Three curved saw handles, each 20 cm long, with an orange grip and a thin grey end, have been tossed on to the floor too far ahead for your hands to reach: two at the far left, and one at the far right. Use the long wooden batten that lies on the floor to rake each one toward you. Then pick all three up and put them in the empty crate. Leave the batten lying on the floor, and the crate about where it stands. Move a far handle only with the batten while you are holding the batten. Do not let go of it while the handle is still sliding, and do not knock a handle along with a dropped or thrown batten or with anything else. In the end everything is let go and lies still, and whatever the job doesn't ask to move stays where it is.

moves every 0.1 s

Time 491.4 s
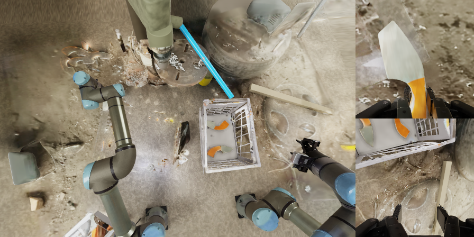C578 R641672257526588540515455588058 L384770348505600507415501553027

hold
hold
L509491498499501501490
L534471489494505502490
L568442472488511504490
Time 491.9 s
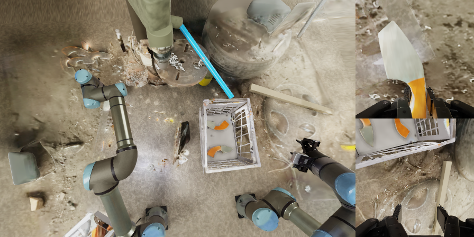C578 R641672257526588540515455588058 L391764345504600502417502556027

L596417450482516506490
L608400427478520509490
L570433447485513507490
L564433436486515508490
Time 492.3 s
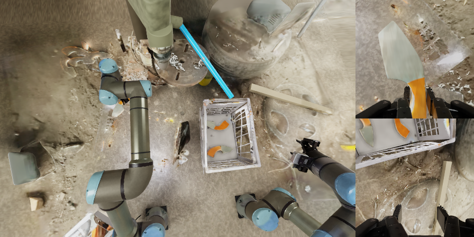C578 R641672257526588540515455588058 L422735326494598481429509570027

L561430421485517509490
L554438430487515508490
L538448436489513507490
L528458441490511507490
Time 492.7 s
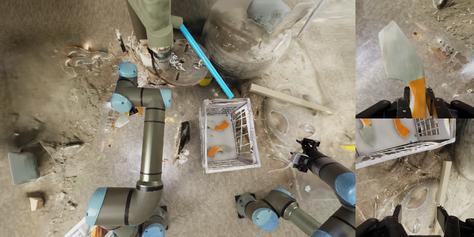C578 R641672257526588540515455588058 L441713300479592468442515580027

L528457439490512507490
L510481473496505503490
L503497493
hold
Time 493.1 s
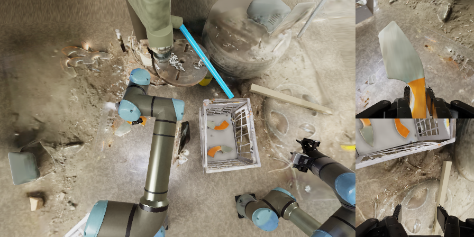C578 R641672257526588540515455588058 L446705289473589464447517583027

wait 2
L506500502500502500490
L524497506501509500490
L551494512503518499490
L578490514504527498490
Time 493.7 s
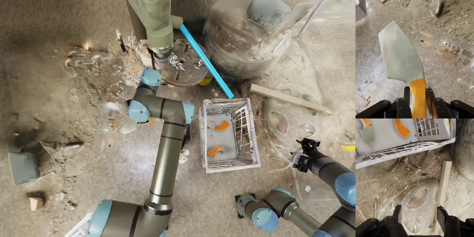C578 R641672257526588540515455588058 L457703292469590470460516590027

L600487512505535498490
L618484506506541498490
L630482496507545498490
L636480485507546497490
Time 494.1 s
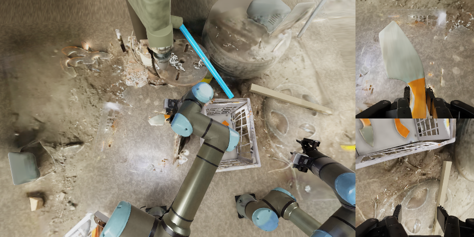C578 R641672257526588540515455588058 L494699295462592492503510599027

L637479472507547497490
L631479462507546498490
L620480454506543499490
L604482451506538499490
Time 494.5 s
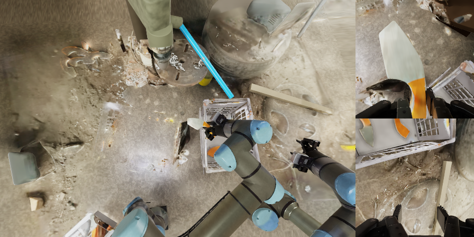C578 R641672257526588540515455588058 L547690281470593523562500578027

L585484453505532499490
L563488460504524499490
L538492474502515499490
L516497488501507499490
